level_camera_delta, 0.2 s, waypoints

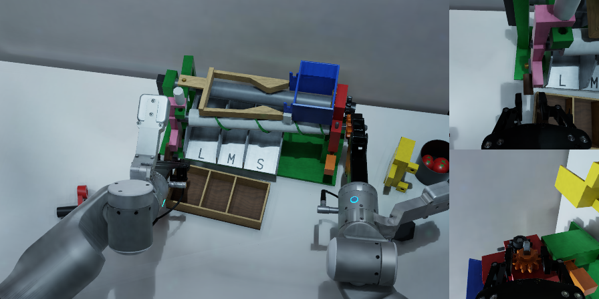R 210 911 545, 11 27 96, 2 96 -27, 38. L -98 967 522, 9 70 71, 100 -5 -8, 23. Camera 1043, 0 87 49, 100 0 0

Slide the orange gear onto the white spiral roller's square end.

R494500501500500500462 L500500500499500500501
